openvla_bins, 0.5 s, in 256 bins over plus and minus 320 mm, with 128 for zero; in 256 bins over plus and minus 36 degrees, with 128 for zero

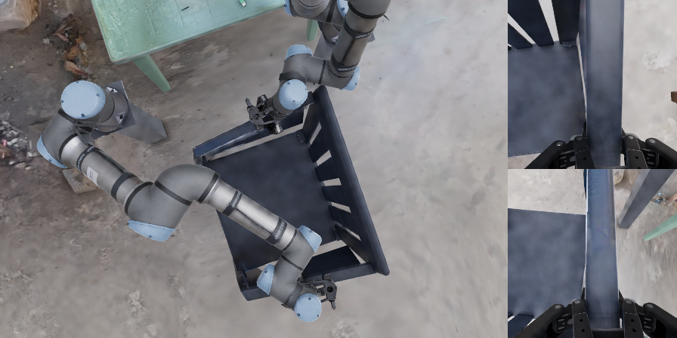R 31 -165 1624, -27 16 95, -43 -90 3, 40. L 163 387 1614, 4 1 100, 23 97 -1, 39. Camera 1597, -3 -3 -100

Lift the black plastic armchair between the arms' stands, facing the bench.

127 127 114 129 127 128 0 128 128 115 128 128 128 0
